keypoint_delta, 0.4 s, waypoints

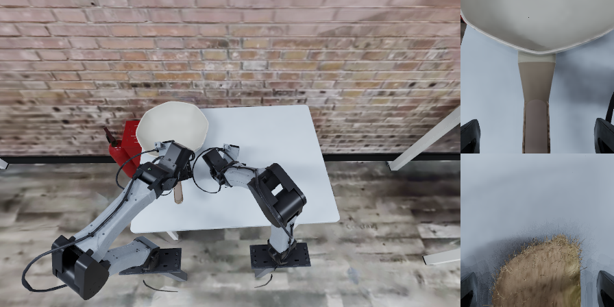R 7 922 480, 14 78 61, 98 -2 -20, 87. L -194 769 392, -15 80 58, 97 1 24, 81. Camera 950, 1 86 51, 100 -1 0

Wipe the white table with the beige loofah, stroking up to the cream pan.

R501501500502499499494500501 L500500500503499503495499500
